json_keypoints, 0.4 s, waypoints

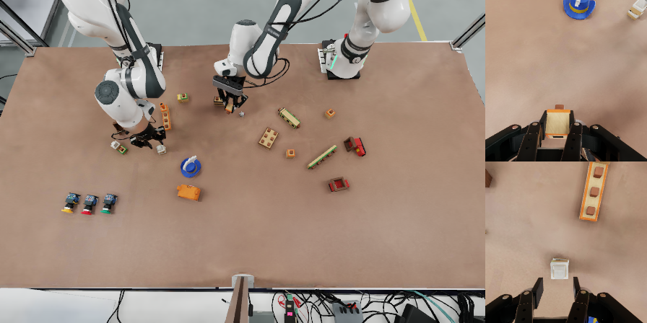R 442 -364 74, 1 0 -100, -40 92 -1, 46. L 270 -51 76, 37 -23 -90, -42 -91 6, 32. Camera 826 28 928, -33 -2 -94, 0 100 -2
{"right": {"points": [440.6, -364.1, 194.3, 455.3, -394.8, 74.6, 429.2, -334.2, 74.1]}, "left": {"points": [225.4, -24.0, 183.6, 258.8, -74.8, 77.0, 280.5, -28.1, 74.0]}}

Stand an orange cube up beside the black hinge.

{"right": {"points": [440.8, -364.1, 194.3, 455.2, -394.6, 74.6, 429.3, -334.4, 74.1]}, "left": {"points": [216.3, -83.9, 137.5, 280.2, -130.6, 46.8, 289.8, -112.8, 46.6]}}
